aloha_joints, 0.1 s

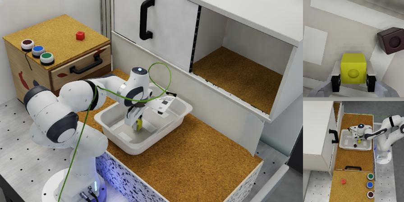R joints 13 -46 -23 -165 -19 120 -56, 299 -46 40, 0 1 -100, 96 29 0, 38. Camera -620 -923 1254, 58 50 -64, 69 -72 5
[0.228, -0.797, -0.403, -2.878, -0.327, 2.100, -0.972, 0.47]

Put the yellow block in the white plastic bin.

[0.226, -0.778, -0.409, -2.888, -0.337, 2.127, -0.972, 0.00]
